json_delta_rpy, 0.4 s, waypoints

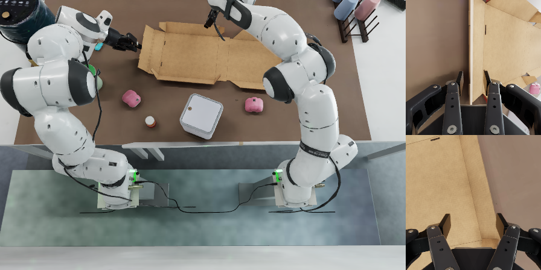R 693 -18 112, 4 36 -93, 95 -32 -8, 67. L 572 319 80, 10 -65 -75, -7 -76 65, 36. Camera -156 16 1131, 27 0 -96, -1 -100 0

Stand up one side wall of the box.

{"right": {"position": {"x": 16.3, "y": 19.4, "z": -31.5}, "rotation": {"roll": 0.7, "pitch": -1.7, "yaw": 11.7}, "grip": 0.80}, "left": {"position": {"x": 4.7, "y": -1.0, "z": 1.3}, "rotation": {"roll": -0.8, "pitch": -1.7, "yaw": 0.3}}}
